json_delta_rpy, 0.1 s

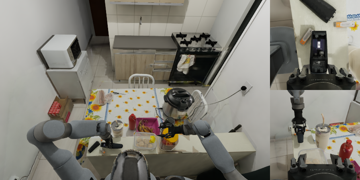R 355 -211 405, 22 81 -54, 97 -25 1, 62. L 337 155 203, -2 -14 -99, 100 -8 -1, 45. Camera -101 3 1313, 70 -4 -72, -3 -100 3

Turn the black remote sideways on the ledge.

{"right": {"position": {"x": -1.7, "y": 30.4, "z": -11.2}, "rotation": {"roll": -1.4, "pitch": 0.3, "yaw": 0.9}, "grip": 0.59}, "left": {"position": {"x": 2.2, "y": -1.0, "z": -6.6}, "rotation": {"roll": 0.1, "pitch": 0.0, "yaw": -2.7}, "grip": 0.25}}
